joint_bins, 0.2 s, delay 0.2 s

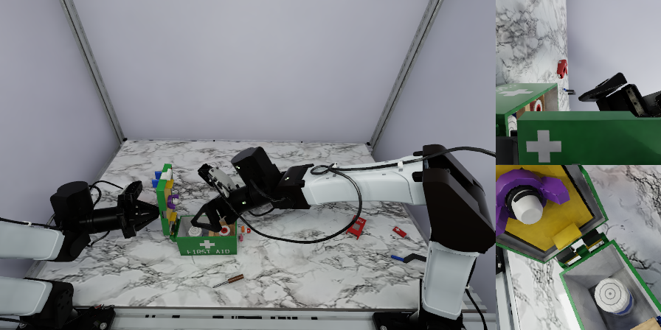R joints 62 109 79 -6 -20 16, 206 98 161, 7 83 -56, 84 -35 -41, 95. L joints -5 71 8 47 65 -73, 223 222 145, 31 -94 -11, -2 -13 99, 5. Camera -175 -1 643, 76 0 -65, 1 -100 1

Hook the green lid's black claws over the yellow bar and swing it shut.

128 128 128 128 128 128 255 128 129 128 126 128 129 0
